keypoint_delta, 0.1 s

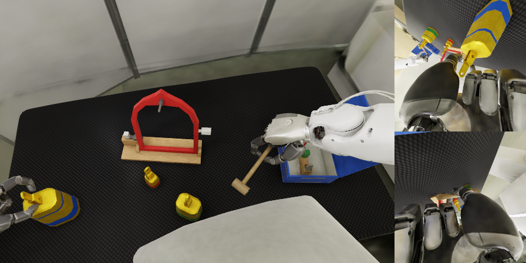R 182 652 264, -26 94 -24, 68 0 -73, 8, tips -39 -88 194, -36 -101 194, -20 -77 99, -1 -80 93, 17 -86 82. L -408 621 143, 49 84 25, -43 -2 90, 35, tips -48 75 198, -46 119 198, -21 76 101, -1 78 95, 16 83 83. Camera 780, 0 88 47, 100 0 0

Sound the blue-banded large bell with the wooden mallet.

R500500500505500494494500506t500501500i500500500 L501500500496501506501501496t499499500i500501500
